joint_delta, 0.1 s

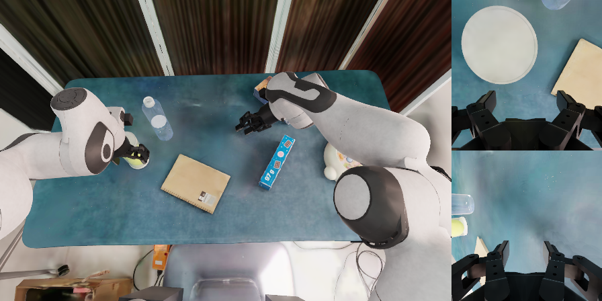R joints -14 53 25 -87 31 126 -75, 660 -45 47, -14 69 -71, 15 -69 -71, 45. L joints 9 1 -1 -142 0 142 -42, 466 314 151, -1 0 -100, 9 -100 0, 80. Camera 199 -22 869, 41 4 -91, 7 -100 -2

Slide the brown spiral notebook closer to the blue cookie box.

R496494502494502495499501 L484469485426498548537500
